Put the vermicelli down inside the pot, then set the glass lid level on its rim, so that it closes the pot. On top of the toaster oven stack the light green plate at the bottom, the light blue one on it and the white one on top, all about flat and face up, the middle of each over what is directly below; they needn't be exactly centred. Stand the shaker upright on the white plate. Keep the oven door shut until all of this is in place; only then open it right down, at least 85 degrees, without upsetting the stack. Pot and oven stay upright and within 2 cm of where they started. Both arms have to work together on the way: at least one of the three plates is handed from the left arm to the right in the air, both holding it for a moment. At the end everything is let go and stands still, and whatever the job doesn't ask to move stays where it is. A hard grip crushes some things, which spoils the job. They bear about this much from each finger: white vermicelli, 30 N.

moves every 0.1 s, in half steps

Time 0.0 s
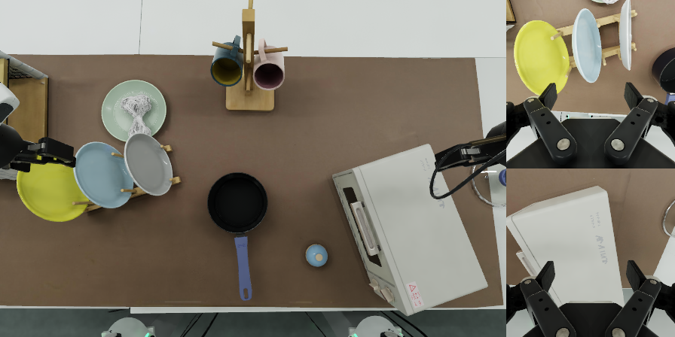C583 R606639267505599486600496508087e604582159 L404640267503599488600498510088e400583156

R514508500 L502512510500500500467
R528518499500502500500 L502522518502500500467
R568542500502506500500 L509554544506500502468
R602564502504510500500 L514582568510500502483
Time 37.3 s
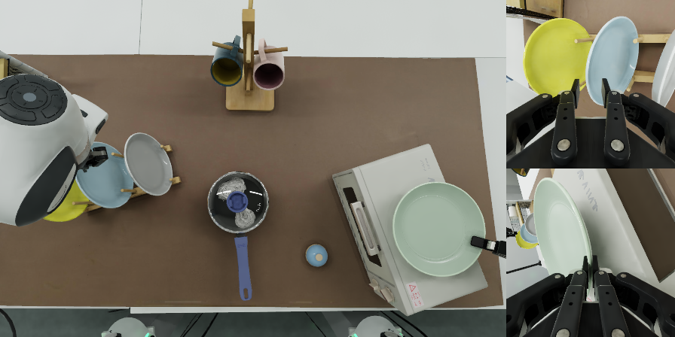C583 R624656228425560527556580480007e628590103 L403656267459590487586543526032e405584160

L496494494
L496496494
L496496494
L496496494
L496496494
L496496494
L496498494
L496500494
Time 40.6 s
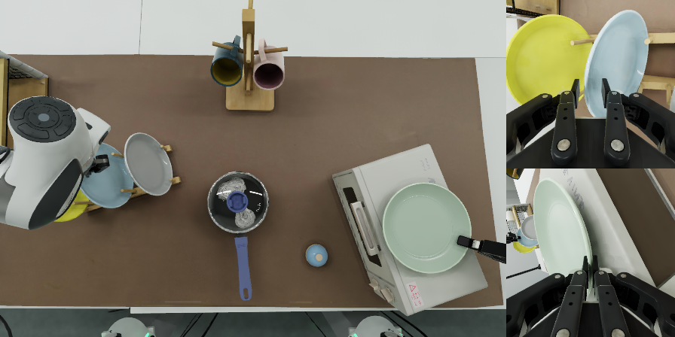C583 R621663228425560528556580476007e628590102 L398667265458590487587544524032e403583158

R510514504500496496514 L492500496
R510510504500496496509 L492500498
R516504502500496496509 L494500498
R520500500 L494500498
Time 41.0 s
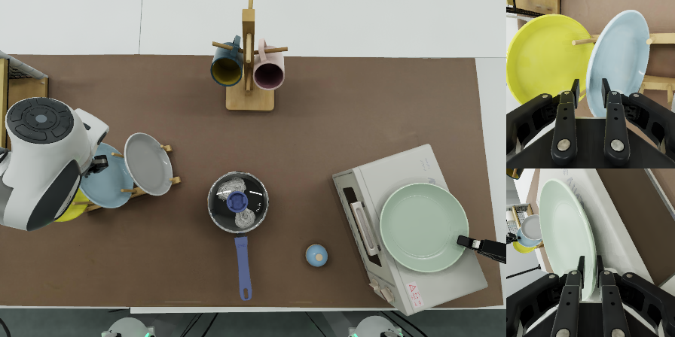C583 R621663228425560528556580476016e628590102 L397667265458590488586544525032e403583157

R538486495 L498498498500498500468
R554474487 L502498500500498500468
R556460483 L504498500500498500468
R552452483498496498500 L504498500500498500484
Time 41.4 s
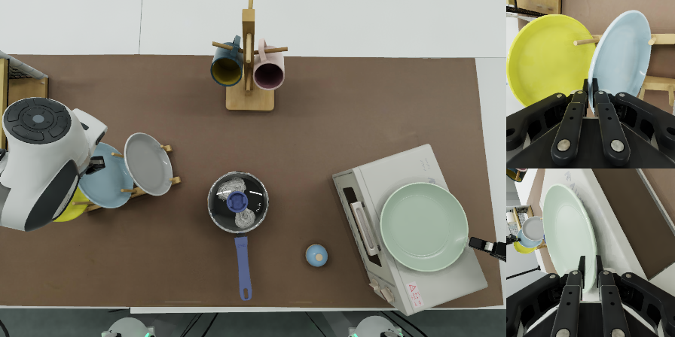C583 R626658227426561529556579477015e627590102 L397667265458590488586544525007e403583157

R520450494496498498500 L502486500500498500493
R488450502494500498500 L502476498500498500493
R438450515494504496500 L498442498500498500493
R399448526494508496500 L494412496
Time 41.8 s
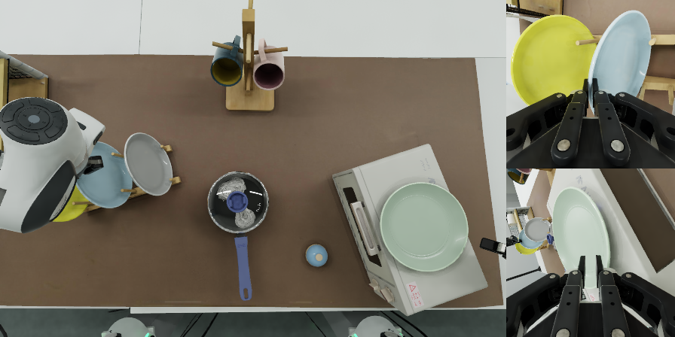C583 R624651228428563529558578475015e625590100 L396665265458590488586544526007e403583156

R369452539496516496500 L496382494
R351460541498520496500 L498368492
R345472542498522496518 L514362488
R343476540498524496518 L530362485498500496493
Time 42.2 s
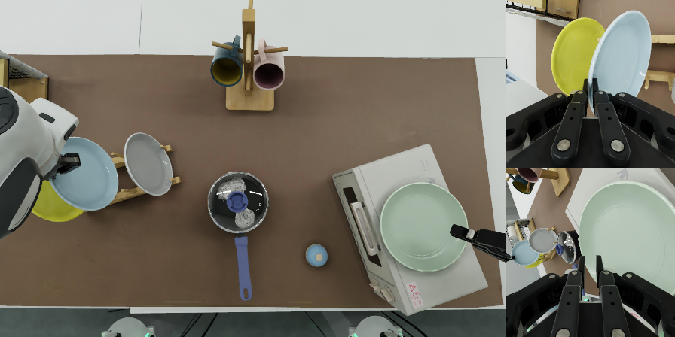C583 R602644236434567535558575468022e620591097 L395646263458590489586544527007e403582153

R345480540496524496517 L564370481500498488493
R345482540496524498505 L591376476504498480493
R343484542496522498500 L623402471507494468493
R341484546496520498500 L643424471511492458493
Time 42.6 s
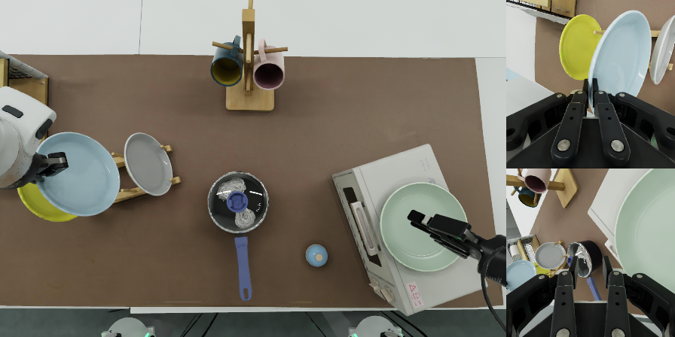C583 R580640242443569543556572459034e615591095 L406629260466594494589534530007e403582150

R337484548496518498500 L655458474517488450493
R335484552494516500500 L664482476519484444493
R343488558492512500500 L668506484523484439493
R351488563492508502500 L670526484525482439493
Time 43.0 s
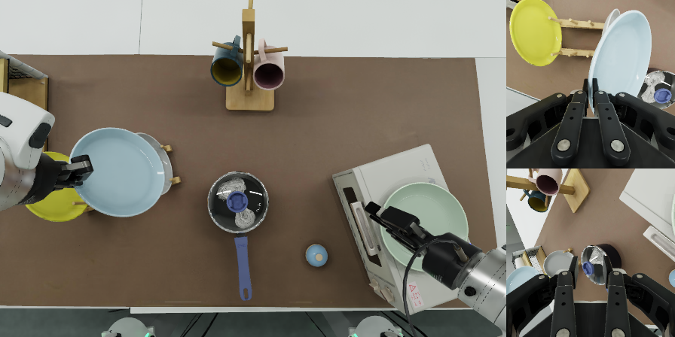C583 R558636246450570550554571454034e611589098 L428625259493600504593505537007e402581143

R381492561490502502500 L672544484525482439493
R407498554490500504500 L676554482523482439493
R439504541490498504500 L678560482523482439493
R463508531492496504500 L680560484523482439493
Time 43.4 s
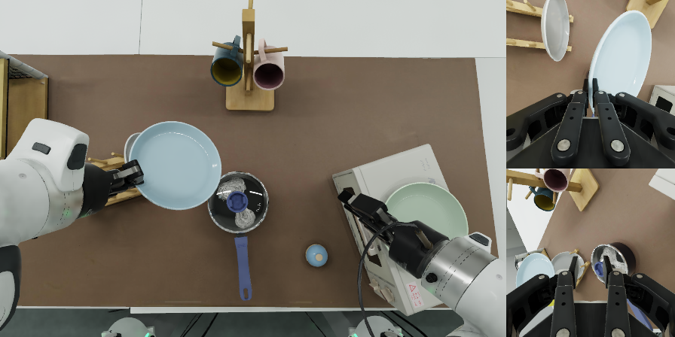C583 R546634251451571550553570452034e607586104 L453632260521596519587473541007e401581134

R477510523494496504500 L680558488521482444493
R480510518494496504500 L680554492519484446493
R480512516494496504500 L680546496517484448493
R480512514494496504500 L682540502515484450493
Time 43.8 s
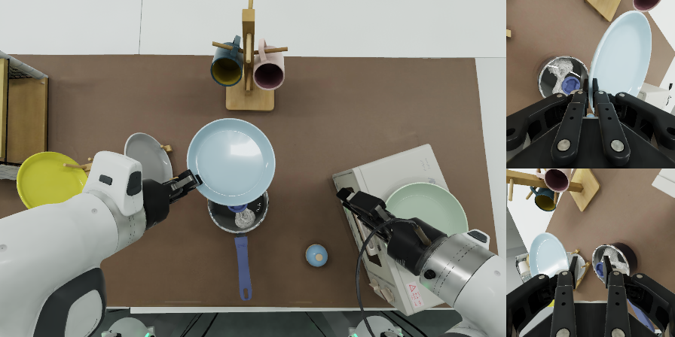C583 R546634252451571550552570452034e607585106 L479641260543584533574446541007e401581130

R482512514494496504500 L676528506511486458493
R484510512494496502500 L674520514507488462493
R490506508 L645512521501492470493
R494502502 L617506523497494476493
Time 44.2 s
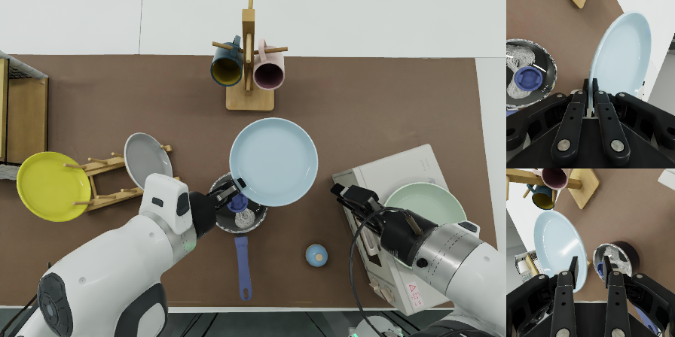C583 R543635254449572548552570450034e606584109 L499644259554573542563432538007e403581133

L579500524494496484493
R502498492 L555492523492496486493
R504498490 L542488519492496488493
R504498492 L536490515492496488493
